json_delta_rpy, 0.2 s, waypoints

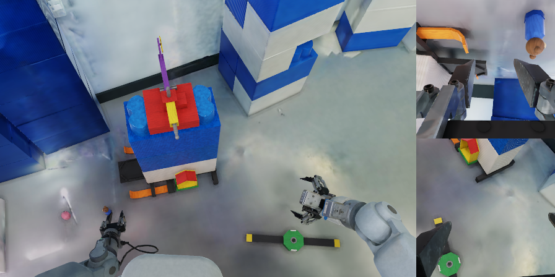R 354 -323 461, 42 44 -79, 91 -25 34, 100. L 345 303 94, 73 8 -68, -21 97 -10, 41. Camera 52 -42 1570, 40 0 -92, 4 -100 2

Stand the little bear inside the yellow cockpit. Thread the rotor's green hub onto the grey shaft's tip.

{"right": {"position": {"x": -9.6, "y": -11.4, "z": -23.8}, "rotation": {"roll": -5.5, "pitch": 3.1, "yaw": 0.8}, "grip": 1.00}, "left": {"position": {"x": -18.4, "y": 29.9, "z": -17.0}, "rotation": {"roll": 4.7, "pitch": -2.4, "yaw": 0.9}, "grip": 0.42}}
